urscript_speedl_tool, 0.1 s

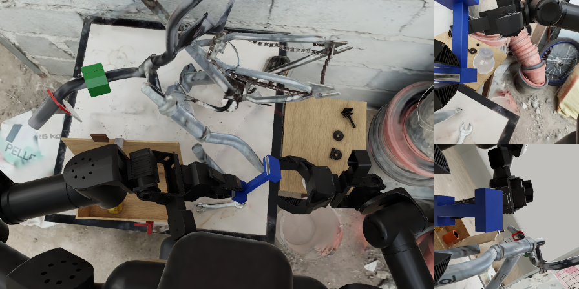R 122 820 95, -99 -11 8, 2 48 88, 92. L 40 840 80, 76 65 -5, -61 70 -37, 19. Camera 1051, 0 98 22, 100 0 0

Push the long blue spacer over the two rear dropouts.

speedl(in_tool([0.004, -0.004, 0.010, 0.00, 0.00, 0.00]), a=5) # right
rq_move(9) # right
speedl(in_tool([0.000, 0.000, 0.000, 0.00, 0.00, 0.00]), a=5) # left
rq_move(255) # left
